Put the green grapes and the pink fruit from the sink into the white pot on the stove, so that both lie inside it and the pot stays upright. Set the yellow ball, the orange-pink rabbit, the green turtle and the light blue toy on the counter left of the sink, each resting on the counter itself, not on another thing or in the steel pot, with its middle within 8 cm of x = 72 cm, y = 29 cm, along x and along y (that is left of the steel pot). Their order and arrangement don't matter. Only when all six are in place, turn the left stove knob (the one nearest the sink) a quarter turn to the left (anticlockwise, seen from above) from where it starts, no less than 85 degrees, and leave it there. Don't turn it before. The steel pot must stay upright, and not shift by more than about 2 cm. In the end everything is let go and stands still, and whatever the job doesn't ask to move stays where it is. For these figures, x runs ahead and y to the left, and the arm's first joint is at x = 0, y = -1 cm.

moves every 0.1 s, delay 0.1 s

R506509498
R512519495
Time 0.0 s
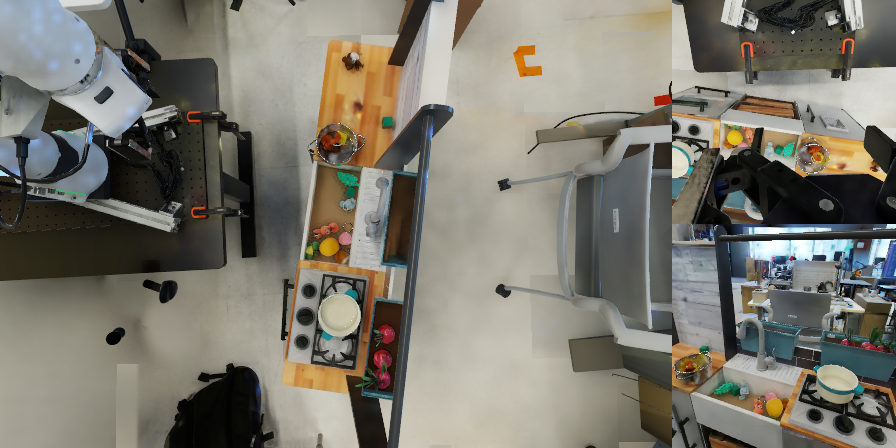C588 R422647298496600497496503600084e306564293

R518528492
R523534489499500498500
R525538486498500498492
R526540483497500497492
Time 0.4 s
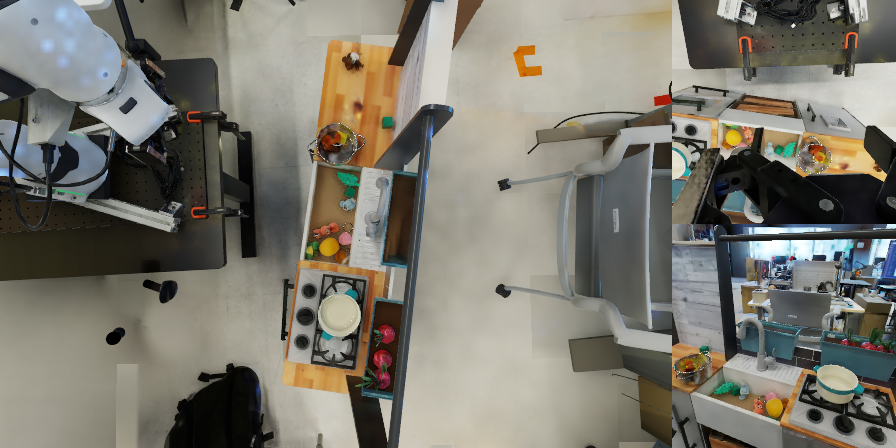C588 R426654297496600497496503600084e311562293

R527541481496500497488
R528542480496500496495
R521532483497500497495
R521532483497500497495
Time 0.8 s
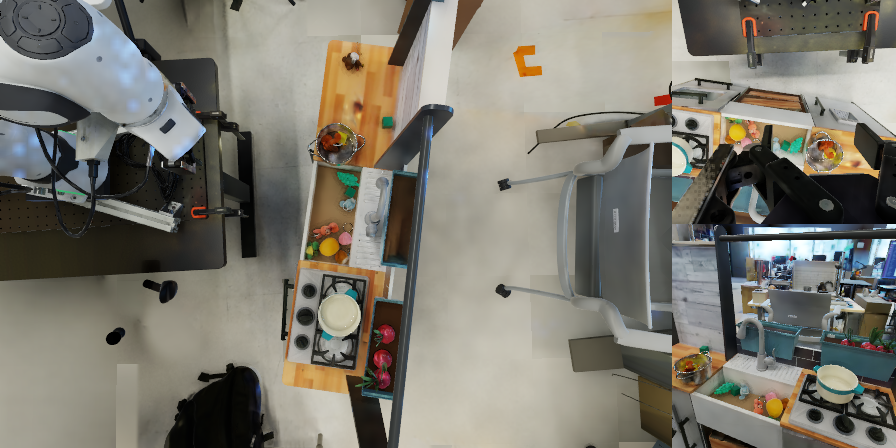C588 R433665293498600495497505600071e321560294

R523533483496500496495
R522530484496500496500
R523534483496501497496
R524537482496501497495
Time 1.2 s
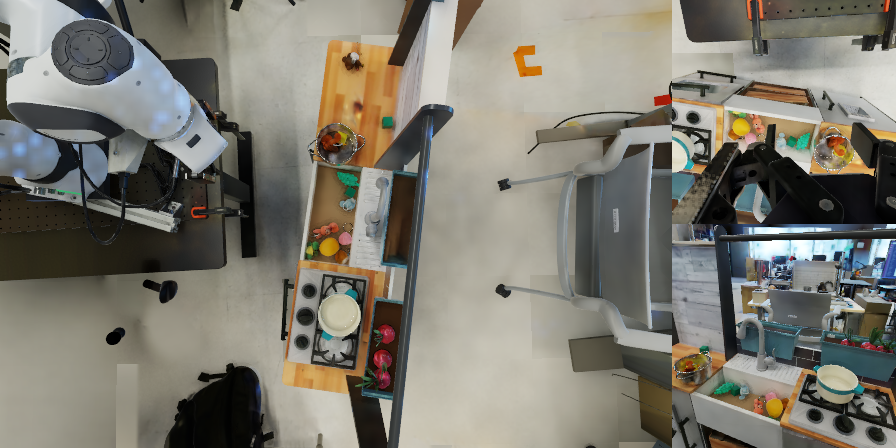C588 R439674290500600493497507600065e330560294

R525536482497501497500
R526538482497501497500
R528539481496501496500
R530539481496501496500
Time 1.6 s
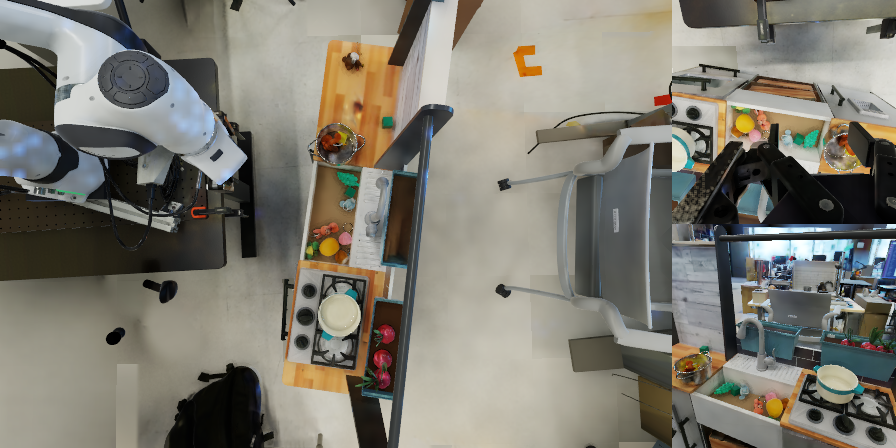C588 R445685286503600491497510600061e340560294

R531540481496502496500
R532541481496502497500
R533542481496502497500
R526531485497501497500
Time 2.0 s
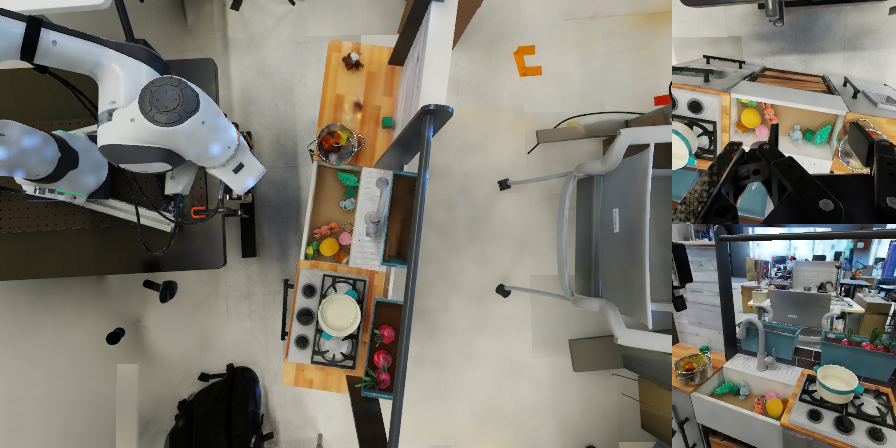C588 R452696282505599487499513599061e353562293

R526531485497501497495
R527532484497501496495
R530535482497501496500
R524528485498501497500
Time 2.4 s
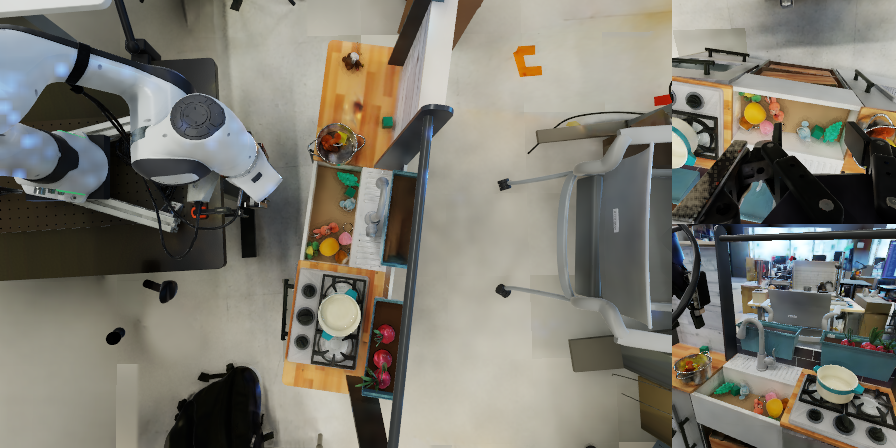C588 R458706279507599485500515599056e365566292

R525531485498501497500
R527533484497501497500
R530537483497501496500
R525530486497500497500
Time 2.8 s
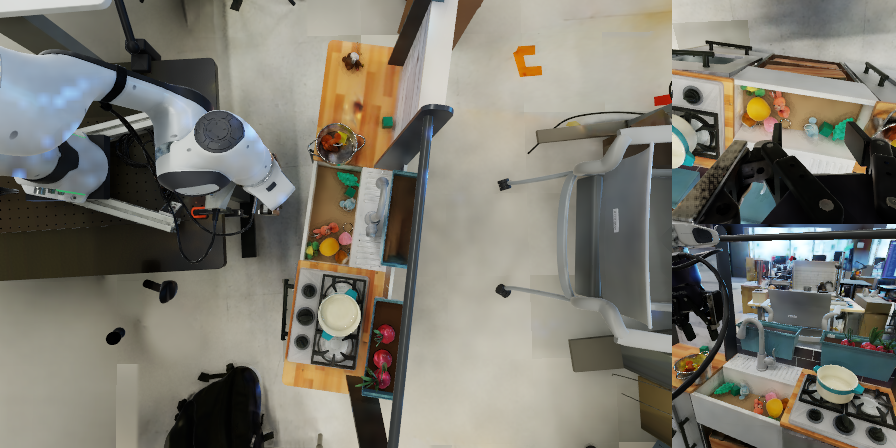C588 R464715275509598483501517599056e375571291

R526532486497500497500
R527534486497500496500
R530537485497501496500
R524530488497501497500
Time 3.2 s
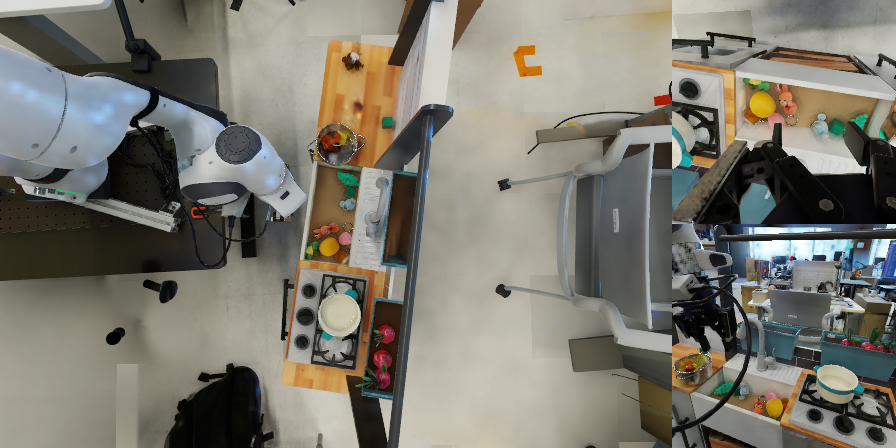C588 R470724271511598482502518598056e384578290

R525532488497500497500
R527533487497500496500
R530537485497500496500
R525530487497500496500
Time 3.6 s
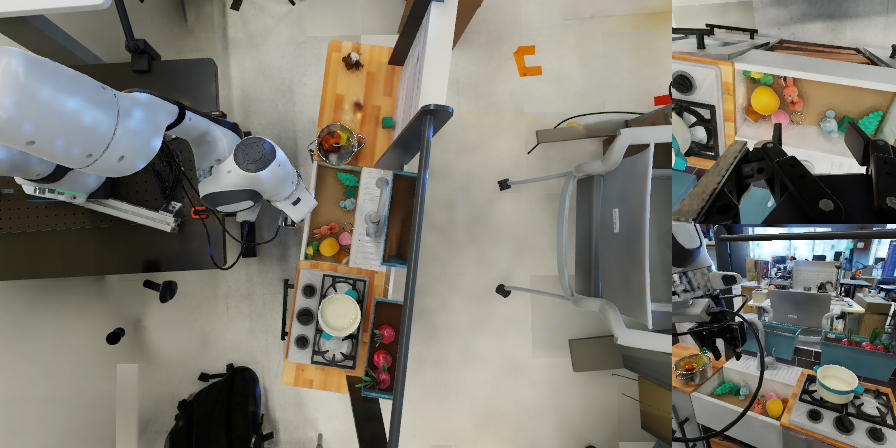C588 R475734268512597480503520598056e392586290

R526532486497500496500
R527534486497500496500
R529538485496500496500
R524530488497500497500
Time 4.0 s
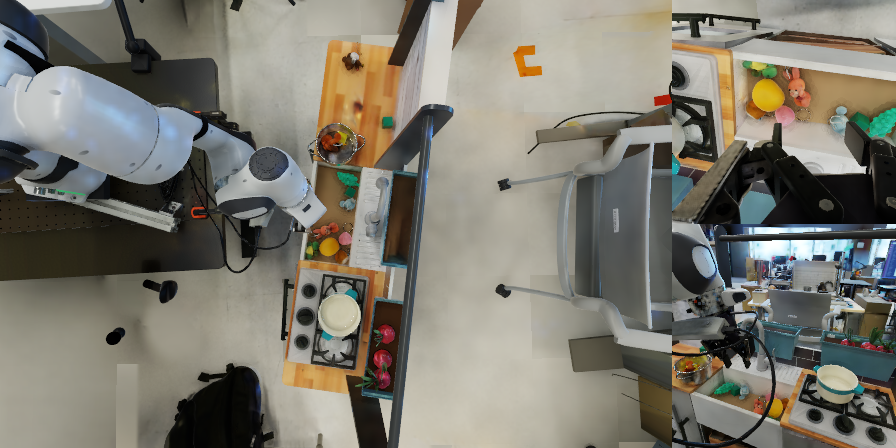C588 R481743264514596478504522598056e399595290

R525532487497500497500
R527534486497500497500
R530537484497500496500
R525530487497500496500
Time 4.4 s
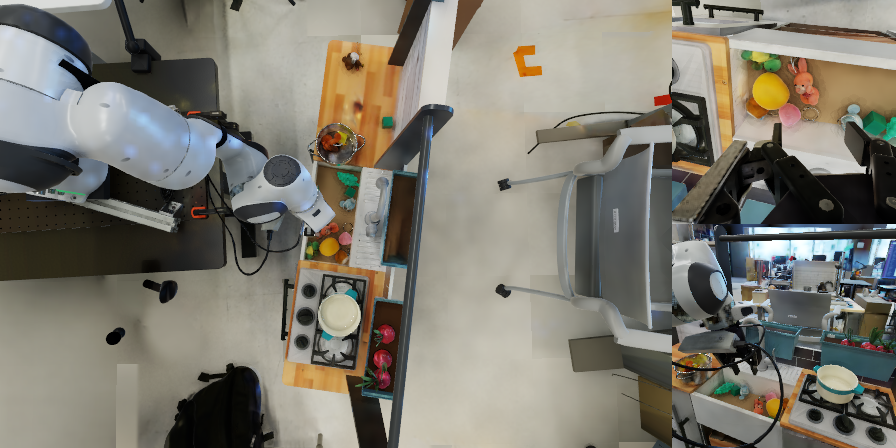C588 R487753261515596476504524597056e405604290

R524532487498500496500
R523530488498500497500
R522528488499500497500
R521526489499501497500
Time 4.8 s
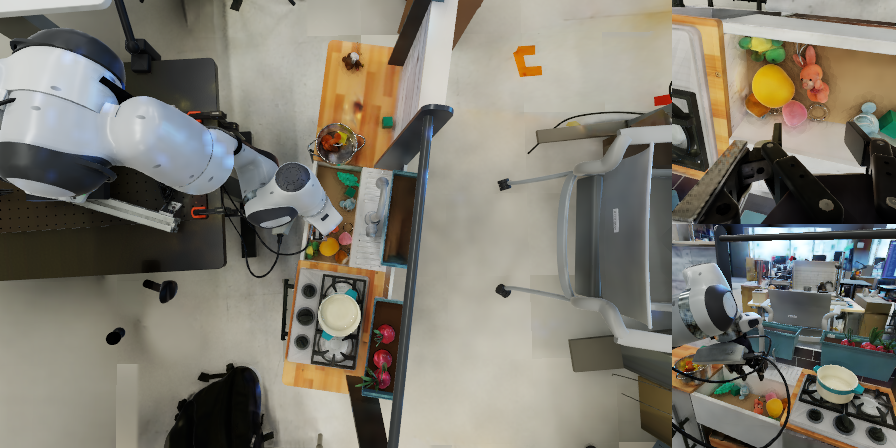C588 R492762258517595474504526597056e409614290

R517521490500501497500
R514518491
R512515493
R510512494
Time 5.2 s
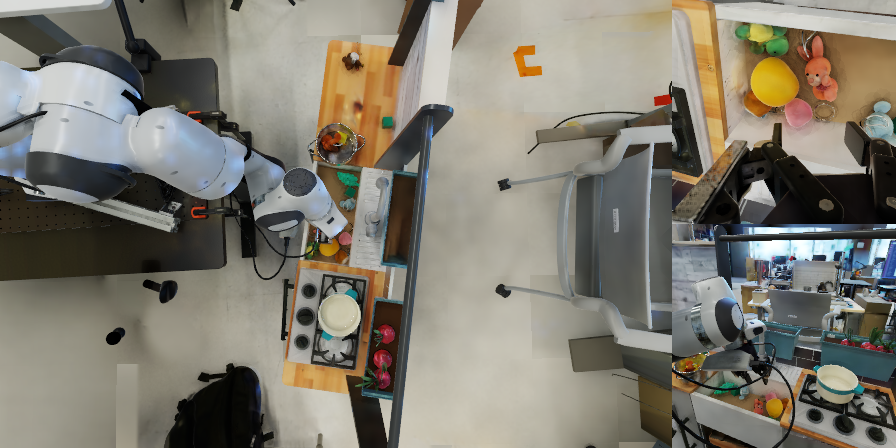C588 R495768256518595473505527596056e412622289

R509511496
R508510496
R508511497
R508511497
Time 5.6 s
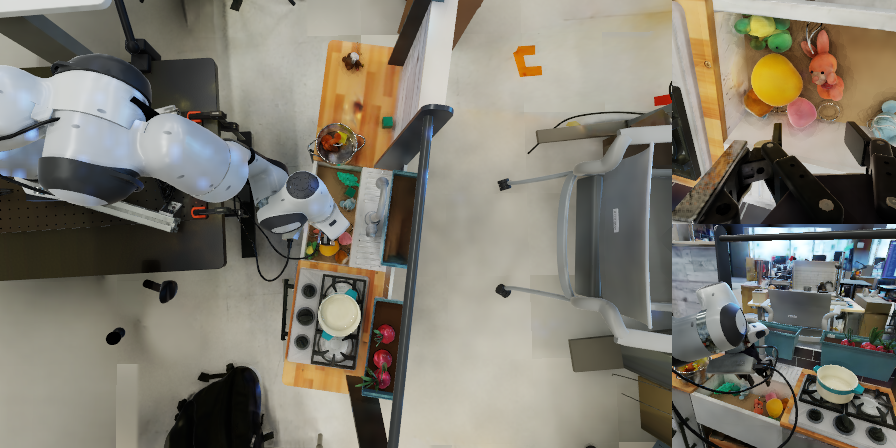C588 R497771254519594472505527596056e412625288

R506508498
R505506499
R503503500
R503502501
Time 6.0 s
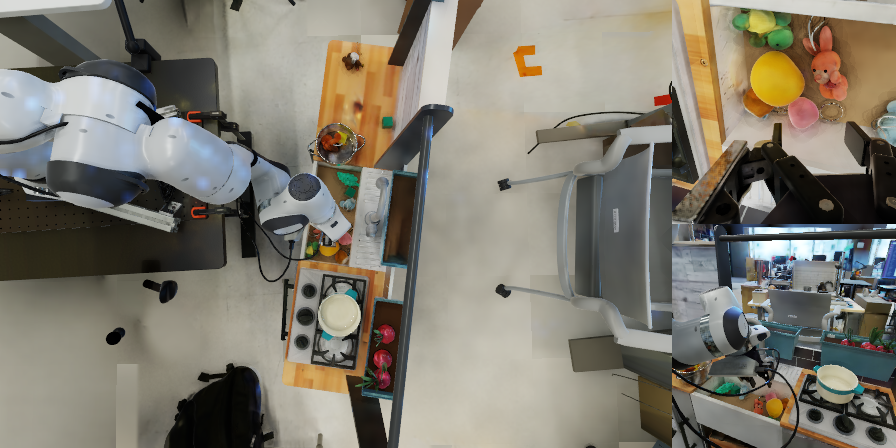C588 R498773254519594472505527596056e413628288

R502501501
R502501501
hold
hold
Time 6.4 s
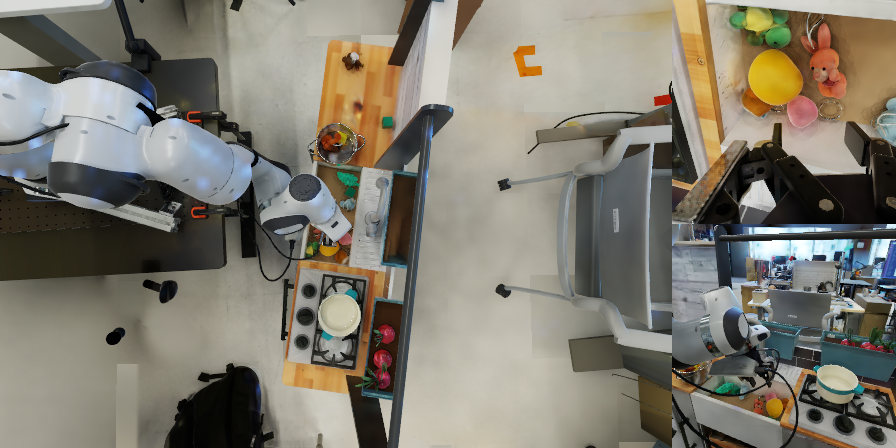C588 R499773254519594473506526596056e413628287

hold
hold
hold
hold
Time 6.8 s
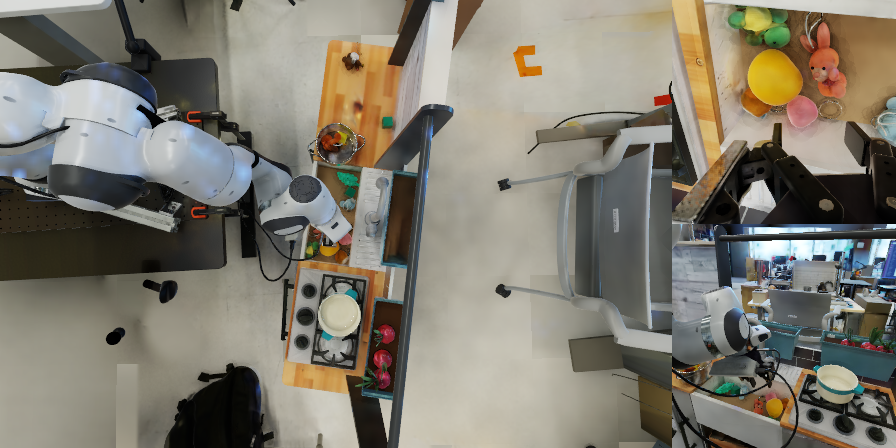C588 R499773254519594473506526596056e413628287

hold
R507512496502501501500
R514524493504501501500
R517536489504501501500
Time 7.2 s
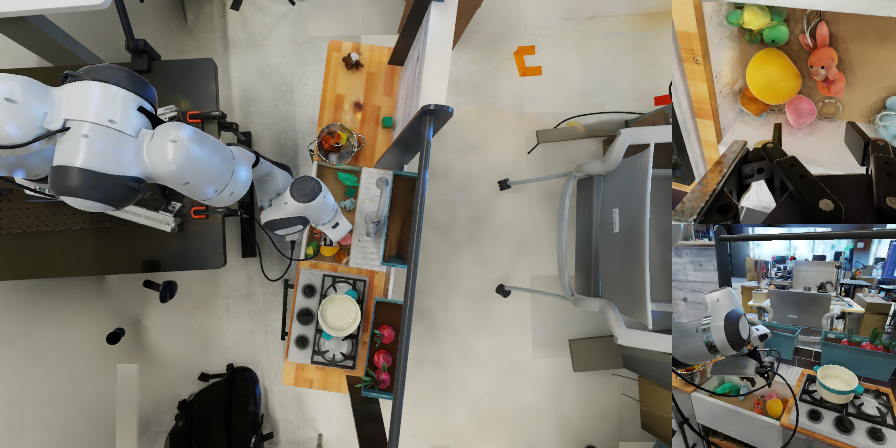C588 R500774254519595475506525597056e413630286

R518542486503501501500
R514536488
R513532491
R512527494
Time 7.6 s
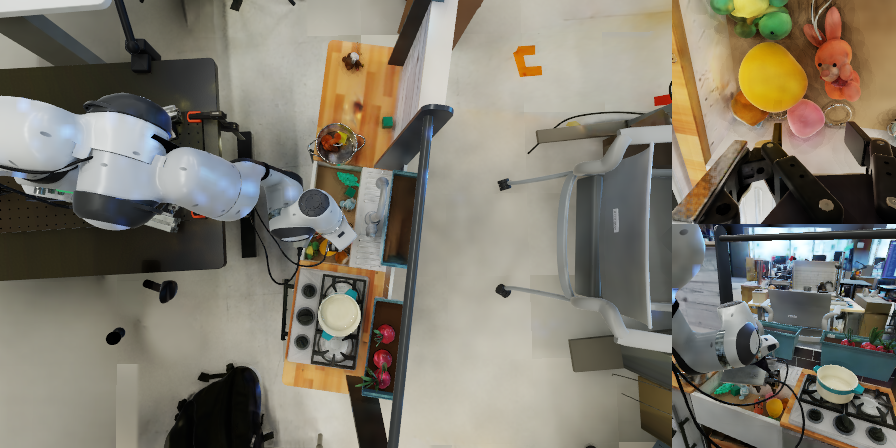C588 R503784251519596478507521598056e413641280

R511523496
R509519497
R507516496
R506514496
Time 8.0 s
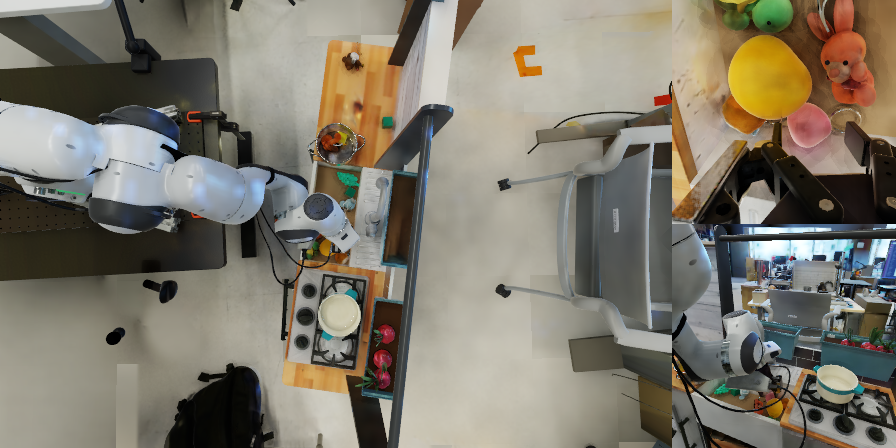C588 R506790249519596478507521598056e412650279

R505512496
R504511497
R504511498
R503511498
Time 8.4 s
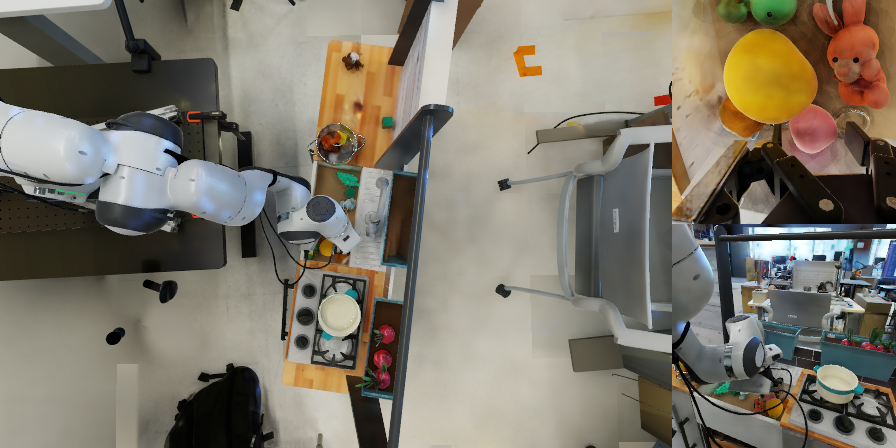C588 R507793248519596478507521598056e411655278

R502509499
R501506499
R500504500
hold
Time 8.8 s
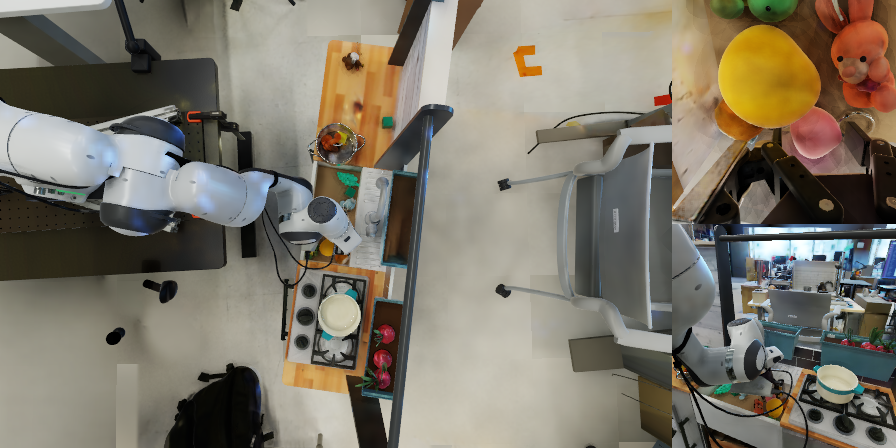C588 R508795248520596478507521598056e411658278

hold
hold
hold
hold
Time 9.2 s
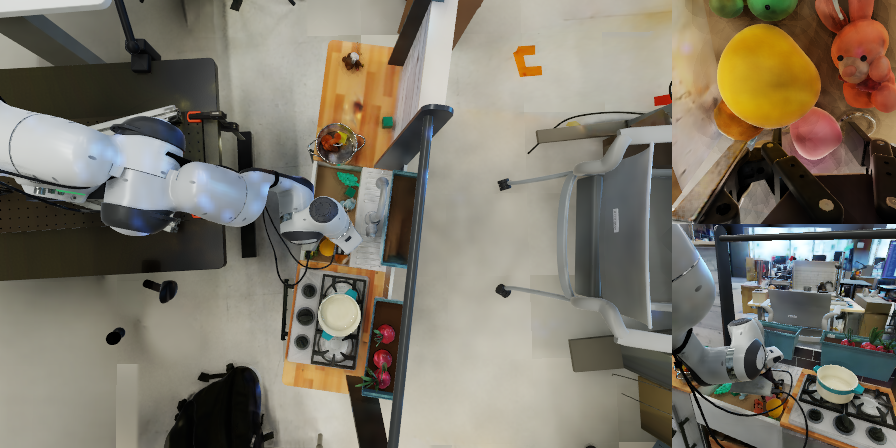C588 R508796248518596478507521597056e410659278

hold
hold
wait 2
R500499500499500500460
R500499500499500500460
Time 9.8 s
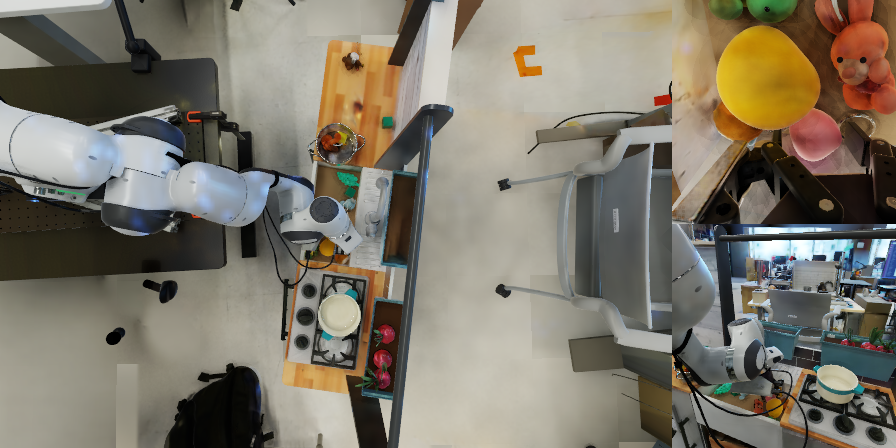C588 R508796248518596478507521597055e410659278

R500499499499500500460
R500499499499500500460
R500499498499500500465
R500499498499500500467
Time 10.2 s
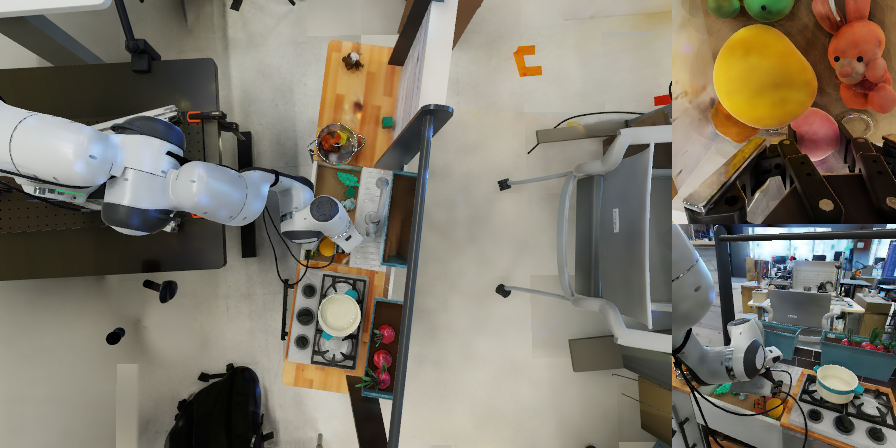C588 R508796248518596478507521597033e410659278

R500499498499501500467
R500499498500501500467
hold
hold
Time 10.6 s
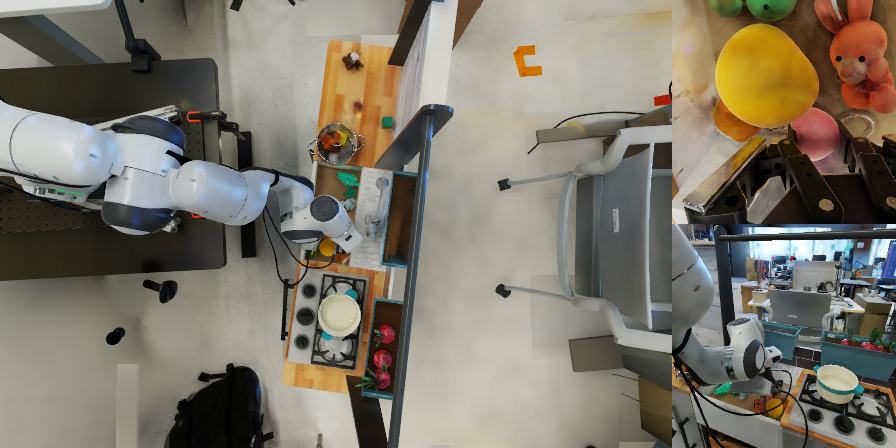C588 R508796248518596477506522597033e410659278

hold
hold
hold
hold
hold
